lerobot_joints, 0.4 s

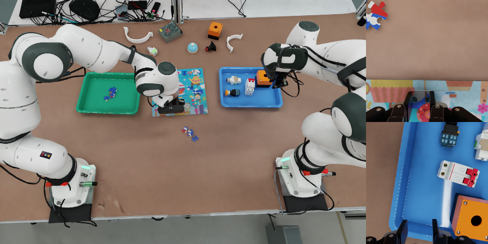R joints -36 -24 52 -157 30 137 -107, 370 -449 152, 0 0 -100, 99 14 0, 36. L joints -17 37 -38 -121 39 145 95, 315 59 19, -1 1 -100, -3 100 1, 26. Camera -233 9 1076, 41 0 -91, -4 -100 -1
{"right_j1.pos": -36.5, "right_j2.pos": -24.0, "right_j3.pos": 52.1, "right_j4.pos": -157.1, "right_j5.pos": 29.7, "right_j6.pos": 137.4, "right_j7.pos": -107.1, "right_grip.pos": 40, "left_j1.pos": -16.7, "left_j2.pos": 37.2, "left_j3.pos": -38.3, "left_j4.pos": -121.0, "left_j5.pos": 39.4, "left_j6.pos": 144.8, "left_j7.pos": 95.2, "left_grip.pos": 29}

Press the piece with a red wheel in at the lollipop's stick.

{"right_j1.pos": -36.5, "right_j2.pos": -24.1, "right_j3.pos": 52.1, "right_j4.pos": -157.1, "right_j5.pos": 29.7, "right_j6.pos": 137.4, "right_j7.pos": -107.1, "right_grip.pos": 40, "left_j1.pos": -16.8, "left_j2.pos": 37.3, "left_j3.pos": -38.0, "left_j4.pos": -121.0, "left_j5.pos": 40.3, "left_j6.pos": 145.4, "left_j7.pos": 94.8, "left_grip.pos": 17}
